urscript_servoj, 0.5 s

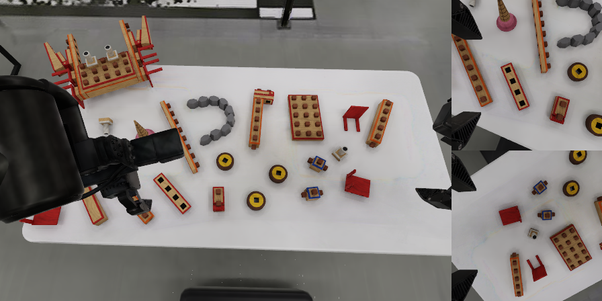R joints -102 -74 86 -134 -73 87 12, 391 -303 254, 29 0 -96, 83 -49 25, 103. L joints 57 115 54 -131 70 69 -12, 377 275 173, 18 -2 -98, -93 -34 -16, 98. Camera 213 86 740, 39 1 -92, 2 -100 0
servoj([-1.7756, -1.2861, 1.4974, -2.3314, -1.2677, 1.5144, 0.2179]) # right
rq_move(0) # right
servoj([0.9955, 2.0086, 0.9448, -2.2923, 1.2206, 1.2024, -0.2138]) # left
rq_move(12) # left

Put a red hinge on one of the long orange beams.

servoj([1.1029, 2.2259, 0.9377, -2.1967, 1.3185, 1.1128, -0.1209]) # left
rq_move(25) # left
